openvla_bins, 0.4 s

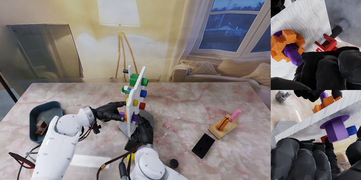R 8 128 637, -29 -90 32, -10 -30 -95, 50, tips -27 -120 183, -23 -184 188, -18 -134 104, -4 -136 98, 14 -135 95. L -40 122 655, 94 23 -25, 33 -41 85, 69, tips -20 107 201, -12 197 191, 1 131 108, 14 131 99, 30 132 94. Camera 720, 0 -71 -71

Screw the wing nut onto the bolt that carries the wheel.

145 127 120 134 134 115 139 128 128 128 128 128 128 128 128 128 128 128 128 128 128 128 108 136 139 130 128 130 192 128 128 128 128 128 128 128 128 128 128 128 128 128 128 128
